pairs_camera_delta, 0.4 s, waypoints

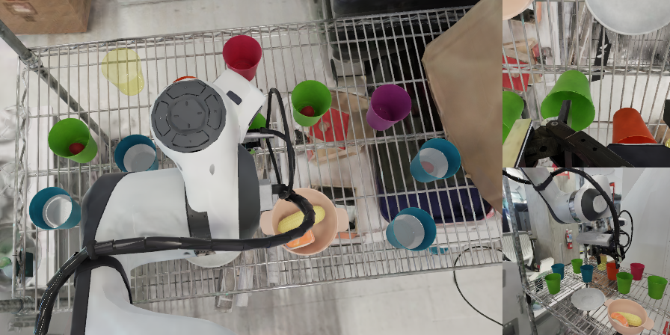R -57 -29 756, 0 5 100, -99 12 -1, 89. Camera 855, 0 -26 -97

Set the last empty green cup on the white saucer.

position x=+49 y=-51 z=+23 rotation rx=-1.1 ry=-0.8 rz=+3.9
